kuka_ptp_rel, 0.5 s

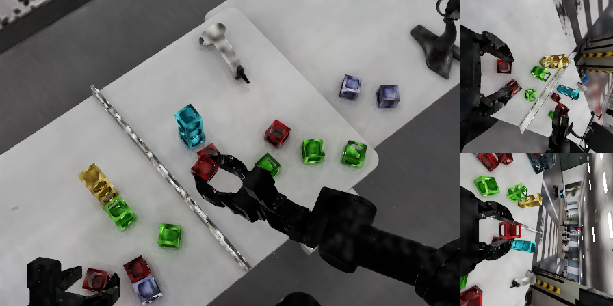R joints 14 -29 21 -106 -23 9 -13, 467 -179 119, 90 20 -38, 22 -97 1, 44. L joints -31 53 -52 -104 50 43 -13, 438 133 100, 30 -55 -78, -76 -63 15, 73. Camera 153 16 1167, 28 -23 -93, -64 -77 0

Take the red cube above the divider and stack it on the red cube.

R: PTP_REL {A1 -4.04, A2 4.46, A3 -2.42, A4 -0.42, A5 -3.53, A6 10.53, A7 -7.67}
R: GRIP(0.0)
L: PTP_REL {A1 -0.57, A2 -0.69, A3 -2.92, A4 -0.35, A5 -5.68, A6 1.02, A7 3.55}
L: GRIP(73.7)
